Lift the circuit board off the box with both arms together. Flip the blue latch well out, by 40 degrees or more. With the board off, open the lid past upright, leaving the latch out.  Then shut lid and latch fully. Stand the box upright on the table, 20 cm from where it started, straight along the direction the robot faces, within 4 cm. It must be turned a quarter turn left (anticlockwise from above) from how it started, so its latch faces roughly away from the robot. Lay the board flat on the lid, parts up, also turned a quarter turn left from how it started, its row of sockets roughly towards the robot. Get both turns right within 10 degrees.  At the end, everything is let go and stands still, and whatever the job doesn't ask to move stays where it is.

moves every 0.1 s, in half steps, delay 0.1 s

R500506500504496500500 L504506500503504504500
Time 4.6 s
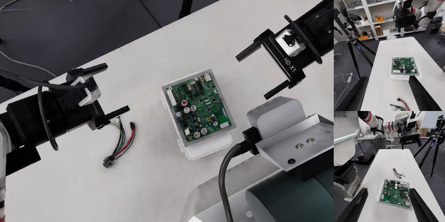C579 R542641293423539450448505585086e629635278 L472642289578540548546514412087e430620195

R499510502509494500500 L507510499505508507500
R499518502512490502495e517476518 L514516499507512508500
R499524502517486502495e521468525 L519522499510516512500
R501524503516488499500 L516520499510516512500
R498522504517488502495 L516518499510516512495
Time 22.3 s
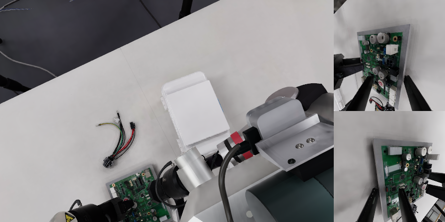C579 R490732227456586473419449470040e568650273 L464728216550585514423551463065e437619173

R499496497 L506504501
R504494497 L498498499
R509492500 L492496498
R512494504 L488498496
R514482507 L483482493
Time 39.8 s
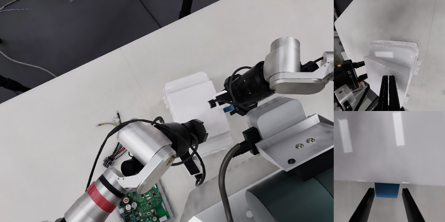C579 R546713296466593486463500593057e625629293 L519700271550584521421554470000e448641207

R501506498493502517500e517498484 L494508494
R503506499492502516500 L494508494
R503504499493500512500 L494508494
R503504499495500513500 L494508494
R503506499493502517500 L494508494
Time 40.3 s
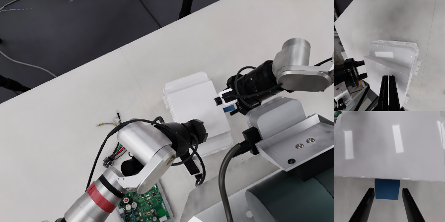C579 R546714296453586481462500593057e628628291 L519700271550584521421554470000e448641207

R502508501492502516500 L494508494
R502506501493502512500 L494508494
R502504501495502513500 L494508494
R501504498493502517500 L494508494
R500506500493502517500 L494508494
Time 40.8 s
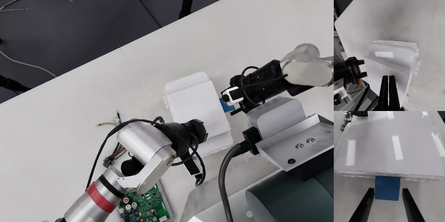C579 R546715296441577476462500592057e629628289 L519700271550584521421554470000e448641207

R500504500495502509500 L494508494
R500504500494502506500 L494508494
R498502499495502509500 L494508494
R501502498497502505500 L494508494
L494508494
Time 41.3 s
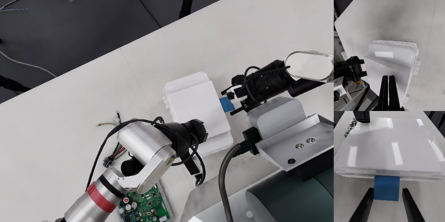C579 R546716296436572474463500593057e629630286 L519700271550584521421554470000e448641207

L494508494
L494508494
L494508494
L494508494
L494508494
L494508494
R502502501500504500500 L494508494
R504504500 L494508494
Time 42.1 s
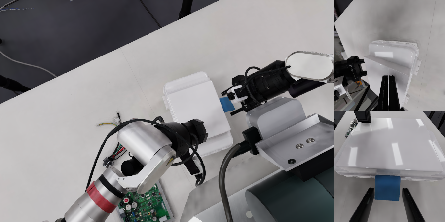C579 R546716296435572475464500593057e629631285 L519700271550584521421554470000e448641207

R506504497500504500500 L494508494
R505504498500506500500 L494508494
R504502497500504500495 L494508494
R502500501502502501495 L494508494
R502500501500500500495 L494508494
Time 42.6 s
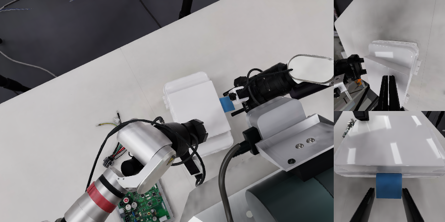C579 R547717295435572477466500594053e630631284 L519700271550584521421554470000e448641207

R500500500500500500495 L494508494
R499498502500500500495 L494508494
R499498502500500500495 L494508494
R499500502500500500495 L494508494
R500500500500500500495 L494508494
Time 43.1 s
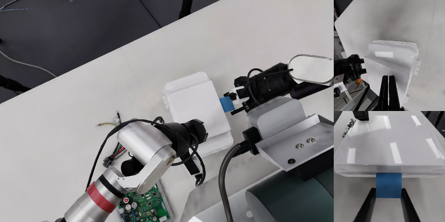C579 R547717295435572476467501594048e630631284 L519700271550584521421554470000e448641207

R500500500500500500495 L494508494
R500500500500500500495 L494508494
R500496500500500500509 L494508494
R502492501 L494508494
R502486501 L494506494
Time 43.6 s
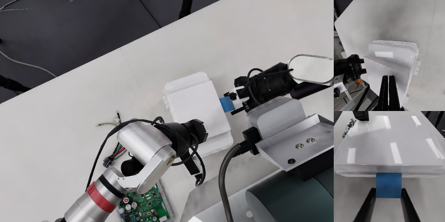C579 R548716295435572476466501594048e631630284 L519700271550584521421554470000e448641207

R504482502 L494504494
R504484502 L497494496
R504490502 L501482498497502501500
R504494502 L503480504
R502486501 L494472503502504501500
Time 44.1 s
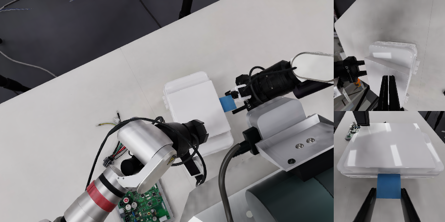C579 R548713296434572476466501594048e632627285 L519698271549585519421553470000e448640208

R500474500 L486464497
R498472499 L481472497
R496474498 L480484494
R496474498501500503500 L479488493
R496474498 L480488491
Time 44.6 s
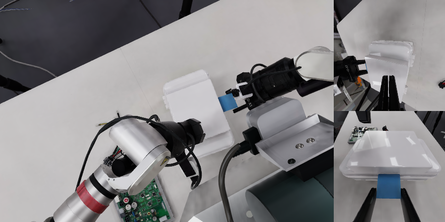C579 R546706295434571476466500594048e635624287 L515692270549585519420552471000e444637207

R496474498 L478490491
R495474497 L477492492
R494474499 L479494493
R492474498 L479494493
R496482500 L487496495
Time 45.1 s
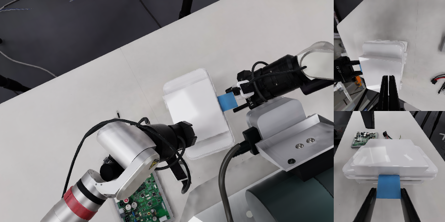C579 R545699294434571476467501594048e636620288 L510691268549585518420552471000e440634204

R494482499 L487496495
R491478500 L481494492
R488474498501500503500 L477494492
R488474498 L480494491
R493484501 L487496495
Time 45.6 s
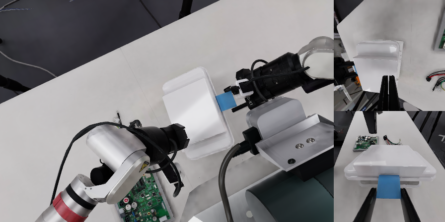C579 R542693293433570476467501594048e637617290 L505690266549585518420552471000e437631201

R491484500 L487496495
R488478498 L483496493
R486474497 L480496491
R486476497499500502500 L480496491
R492484498 L487498495
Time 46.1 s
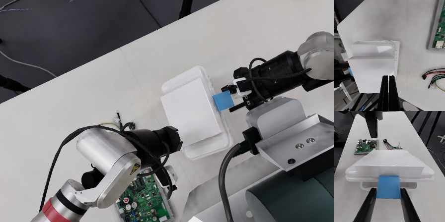C579 R539688292433570476467501594048e637616292 L501689264549585518420552471000e435628199

R490484497 L488500496
R486480497 L487500495
R482478495 L482500495
R484478496 L482500495
R489486499 L488502496
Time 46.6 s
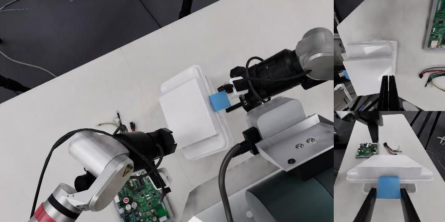C579 R535683291432570476467501594048e636615293 L498689263549585519420553471000e433625197

R488486498 L488502496
R482482495 L485502494
R479478493 L480502494
R479478493 L482502495
R487486495e496512495 L488500496
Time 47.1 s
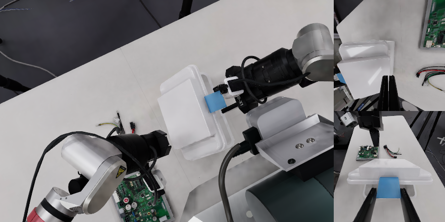C579 R532679290433570476467501594048e634616294 L494689262549585519420553471000e432623195

R484488496e495514497 L488502496
R480486494 L487502495
R477482492 L482502495
R477482492 L482502495
R483488493 L488502496
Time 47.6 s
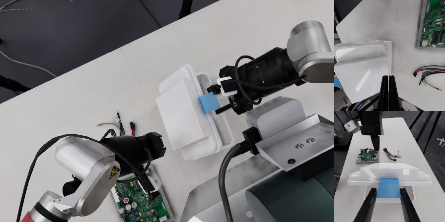C579 R527675288433570476467501594048e631619295 L491690261549585519420553471000e431621193

R483488493 L488502496
R480488491502498496500 L486502497
R476486490503498495500 L484504496
R476486490 L486504497
R476486490503500490500 L486504497
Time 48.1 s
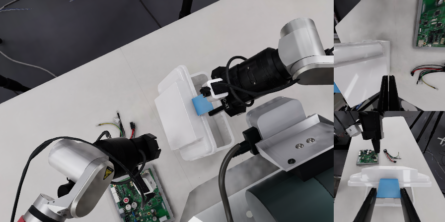C579 R522672287435572477467500594048e625622298 L488691260549585518420553471000e430620192

R476488490507500483500 L486504497
R473486490509498482500 L486506497
R483490493504498488500 L489504499
R481492492504498488500 L489502499
R478494491506500480500 L488504498
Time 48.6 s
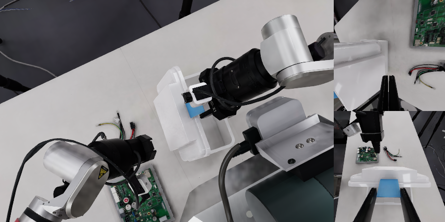C579 R517670285446582481467501594048e613626304 L486692260549585518420553471000e430619191

R474492489509498480500 L486506497
R485496494507498488500 L490502497
R483496493505498487500e449476532 L490502497
R480496491506500480500e427466540 L488504498
R475494491509498480500 L486506497
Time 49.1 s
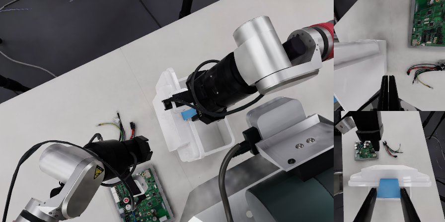C579 R512669283461591486467501594048e596624311 L483693259549585518420553471000e430618190

R485496494507498488500 L489502499
R483496493505500487500e446468521 L492502498
R480498491506500480500e424456523 L492504498
R475496491509498480500 L490504497
R485498494507498488500 L492502498
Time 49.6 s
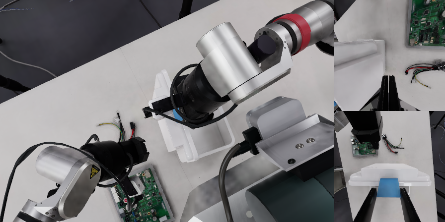C579 R506668281476597491467501594048e578617316 L481694258549585518420553471000e429617190

R485500494504500488500e452464509 L494502499
R482500495504500484500e440452507 L494502499
R480498494507498483500 L494502499
R482500495507500486500 L494502499
R488500496505500491500e463462501 L496500500
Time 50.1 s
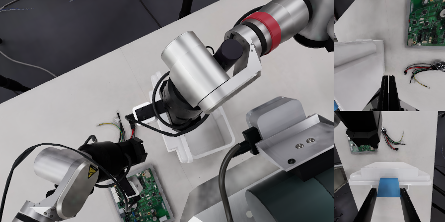C579 R502667279489599496467500594048e564609315 L480695258549585518420553471000e429617189

R490500497503500490500e466460500 L496500500
R488500496504500488500 L496502500
R487500495505500491500 L496502500
R488502496505500491500e466466491 L496500498
R490502497503500490500e465456493 L496500498
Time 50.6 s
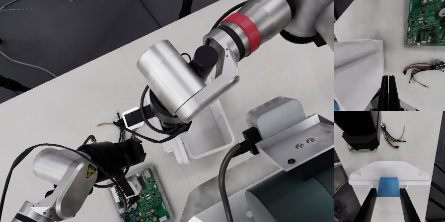C579 R499668278497600499467500594048e555603314 L480695258549585519420553471000e429617189

R492500498502500492500
R492500498503500495500 L497502501
R494500499503498495500
R495500497503498495500e475460491 L498500499
R495502497503500495500e473452490
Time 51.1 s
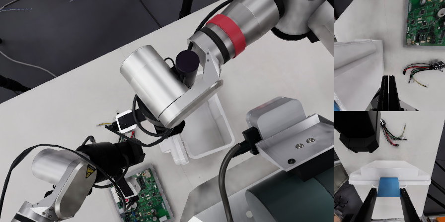C579 R497668278503600501466500594048e548597311 L479695258549585519420552471000e429617189

R496502500503500495500 L498500499
R494502499503500495500
R494502499e480472487 L498502499
R496502500501500494500e480462487
R497500501503500495500 L498502499
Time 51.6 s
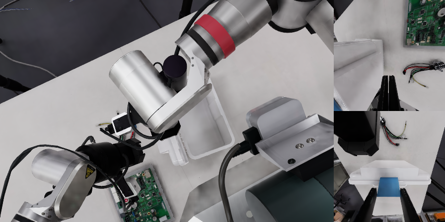C579 R496668277508600502466501594048e543589308 L479695258549585519420553471000e429617189

R494500499502500496500
R494502499503500495500
R494502499e478472482 L498500499
Re485466485
R500500500502500496500
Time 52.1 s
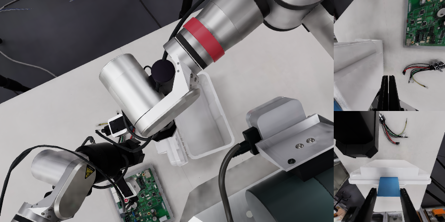C579 R495668277511599504467500594048e539585305 L479695258549585519420553471000e429616189

R498500499 L498502499
hold
hold
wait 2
R507500504500500500490 L497500501500502500490
R517500507 L497502501
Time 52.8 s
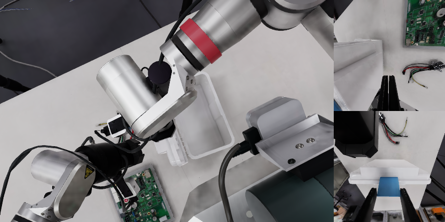C579 R495668277512599504466500594048e539583305 L478696257549585518420553472000e429616189

R525502509498500504506 L496502500
R528504510497500505500
R530504511498500504500
R532506512498500504500e528488519 L498502499
R525506509
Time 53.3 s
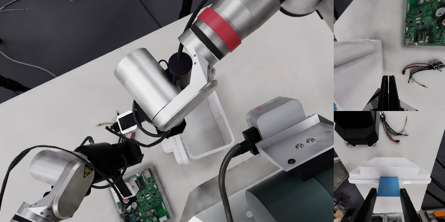C579 R501667279507600502466500594048e545581310 L478696257549585518420552472000e429616189

R525504509499500502500
R527504510497500505500 L502500501
R530506511497502505500 L502498501
R530506511497502505500 L503498499
R530506511497500505500 L504498500
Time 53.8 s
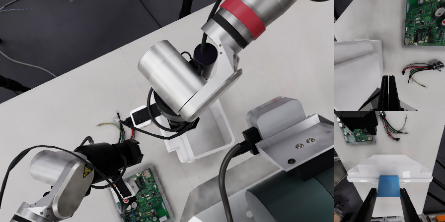C579 R507667281502600500466500594048e553579315 L478696257549585518420553472000e429616189

R530508511497500505500 L504498502
R530510511498502504500 L505496503
R531510510498502504500e540516519 L508496502
R531512510499500506500e544518519 L508496502
R531510510497500505500 L508496502
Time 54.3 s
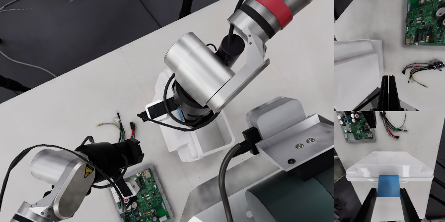C579 R514669284496600499466500594048e562580319 L479695258549585518420552471000e429616189

R529512509497500505500 L508496502
R528512508497502505500 L510496503
R529514509497502505500 L510496503
R529514509497500505500 L510496503
R529514509497500505500 L508496502
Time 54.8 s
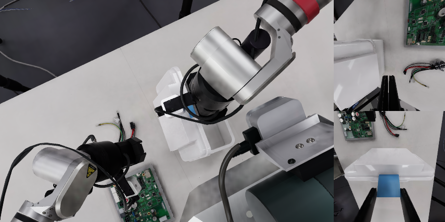C579 R520671286490599497466500594048e573581322 L480694258549585518420552471000e429617190

R528516508497500505500 L507498504
R528518508495500504500 L509502505
R526518507495502504500 L509502505
R526516507497502505500e546524504 L506502506
R526516507497500505500e546526502 L504504505
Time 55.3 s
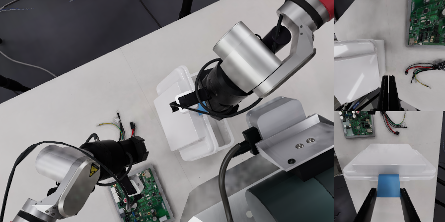C579 R526674288485599495466500594048e583583323 L481694259549585518420552472000e430618191

R524518506497500505500 L506506506
R520518504497502505500 L507508508
R522520505497502505500 L508508511
R524520506497500505500 L507508508
R524520506497500505500 L507508508
